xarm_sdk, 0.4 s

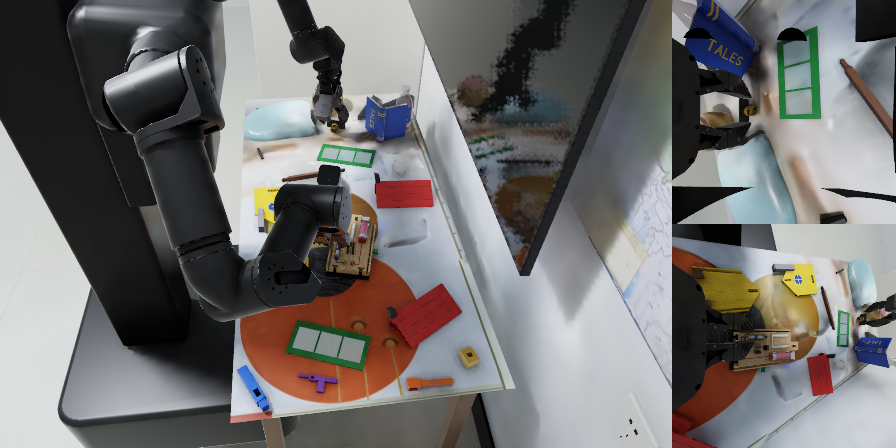R 273 -35 93, 13 48 -87, 97 -25 0, 17. L 318 536 60, 14 37 -92, -93 36 1, 51. Camera 194 -895 1032, 7 70 -71, 100 -9 0
right.set_servo_cartesian([272.9, -34.7, 92.6, 179.7, -29.5, 75.6])
right.set_gripper_position(131)
left.set_servo_cartesian([318.0, 536.3, 60.0, 179.7, 23.1, -111.3])
left.set_gripper_position(399)

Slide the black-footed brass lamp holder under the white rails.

right.set_servo_cartesian([273.1, -34.5, 92.8, 179.8, -29.5, 75.6])
left.set_servo_cartesian([319.4, 540.9, 54.6, 180.1, 23.6, -111.1])
left.set_gripper_position(404)
